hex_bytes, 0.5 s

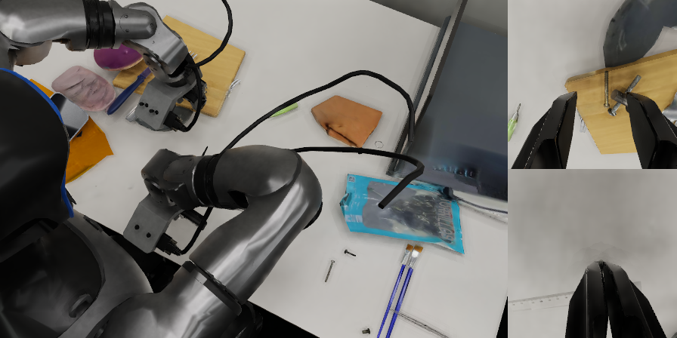R -114 717 191, -2 100 -4, -83 0 56, 3. L -109 700 386, 7 99 10, -80 0 60, 37. Camera 756, 0 94 35, 100 0 0

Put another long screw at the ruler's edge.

82684781D7F67FD6FFFFF7DE82B8027F37F37908B8
